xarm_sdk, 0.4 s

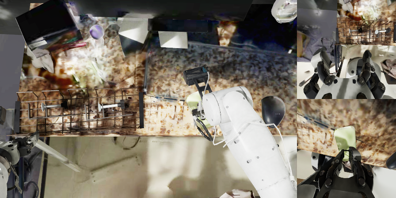R 487 -157 44, 23 9 -97, 35 -94 -1, 14. L 346 341 176, 64 8 -76, 12 -99 -1, 100. Camera 187 -12 1055, 30 2 -95, 7 -100 0
right.set_servo_cartesian([486.9, -156.8, 44.3, -179.6, -14.5, 20.5])
right.set_gripper_position(96)
left.set_servo_cartesian([346.3, 341.5, 176.5, -179.5, -40.2, 6.5])
left.set_gripper_position(706)

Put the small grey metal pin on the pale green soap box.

right.set_servo_cartesian([491.9, -154.6, 38.5, -179.6, -15.3, 20.6])
right.set_gripper_position(0)
left.set_servo_cartesian([346.1, 341.5, 176.2, -179.5, -40.2, 6.5])
left.set_gripper_position(705)
